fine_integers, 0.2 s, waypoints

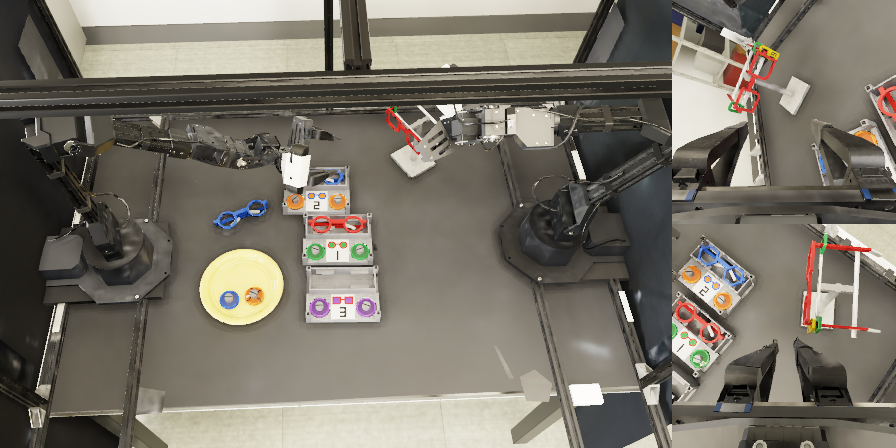R 126 -188 240, 51 33 -80, 59 -80 4, 16. L 129 2 196, 26 -88 -41, -61 18 -77, 62. Camera -628 38 1175, 52 -3 -86, -5 -100 0
12558,-18828,24038,-26847,-9089,-9252,1636,12941,157,19618,10394,-22872,16135,6202

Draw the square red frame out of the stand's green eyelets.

13322,-21067,24430,-26671,-7425,-10131,1572,15321,-2720,18884,9200,-23093,18422,6314
